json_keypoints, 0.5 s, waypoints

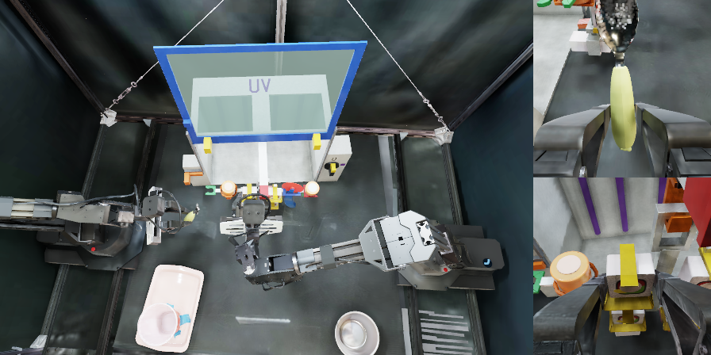R 94 51 198, 94 12 -31, 10 -99 -8, 37. L 46 224 116, 14 -84 -53, -99 -15 -2, 20. Camera -192 -4 1000, 39 2 -92, 6 -100 1
{"right": {"points": [-19.0, 37.2, 235.7, 91.5, 79.4, 200.8, 96.9, 23.1, 196.1]}, "left": {"points": [30.0, 324.6, 179.9, 26.5, 221.2, 115.9, 66.1, 227.1, 116.8]}}

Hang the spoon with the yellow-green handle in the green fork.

{"right": {"points": [-19.0, 37.2, 235.5, 93.3, 61.1, 199.2, 95.2, 41.3, 197.5]}, "left": {"points": [61.6, 326.2, 156.9, 67.4, 213.0, 114.9, 96.1, 216.9, 118.5]}}
